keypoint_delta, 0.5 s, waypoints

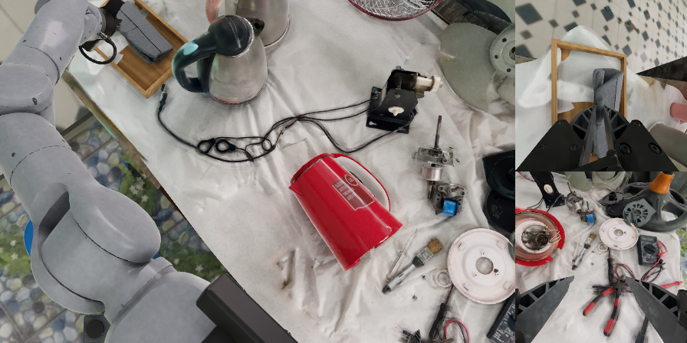R 350 1013 -84, 29 80 52, 88 -1 -48, 78. L -340 1083 643, 11 90 43, 63 -40 67, 9. Camera 1174, 0 97 25, 100 0 0

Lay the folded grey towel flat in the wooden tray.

L491521490492505492504497505
